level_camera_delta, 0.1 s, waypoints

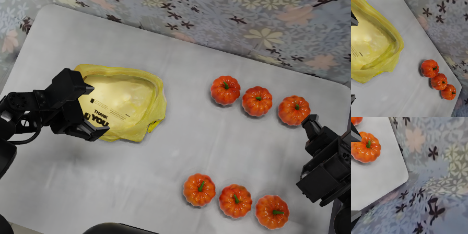R 365 676 144, 47 71 52, 74 0 -67, 95. L -175 666 195, 58 77 26, 40 1 -92, 96. Camera 850, 0 97 26, 100 0 0

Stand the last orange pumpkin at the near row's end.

R500500500500500500501 L457489530501484496499
